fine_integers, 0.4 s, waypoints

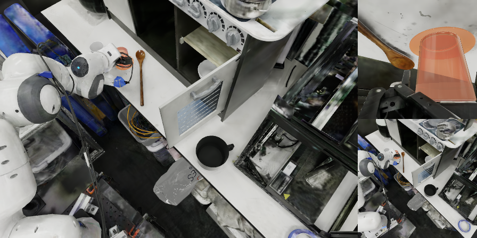R 655 446 -22, 67 31 -68, -43 90 -1, 87. Camera 262 -277 848, 32 30 -90, 64 -77 -3
65467,44603,-2179,-5239,22635,2118,8733

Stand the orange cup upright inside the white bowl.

65637,44715,-2276,-5305,22628,2232,8718
